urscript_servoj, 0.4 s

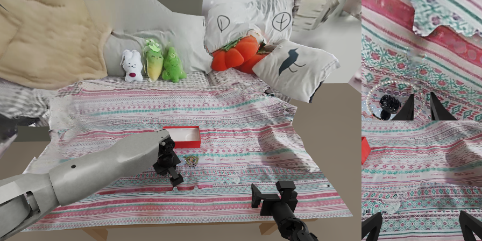R joints 32 -3 -3 127 -4 -26 1, 442 -246 107, 94 1 -35, 0 -100 -1, 89. L joints 52 40 -77 -93 -31 -7 79, 540 117 28, 0 0 -100, -51 86 0, 18. Torso joints -625. Base. Camera 155 61 720, 71 0 -70, 0 -100 1
servoj([0.5508, -0.0536, -0.0546, 2.2105, -0.0762, -0.4497, 0.0162]) # right
rq_move(2) # right
servoj([0.9062, 0.7023, -1.3426, -1.6318, -0.5460, -0.1147, 1.3859]) # left
rq_move(203) # left
set_torso([-0.625])
set_base([0.000, 0.000, 0.0000])

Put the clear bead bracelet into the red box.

servoj([0.9068, 0.7023, -1.3430, -1.6242, -0.5439, -0.1147, 1.3796]) # left
rq_move(204) # left
set_base([0.000, 0.000, 0.0004])
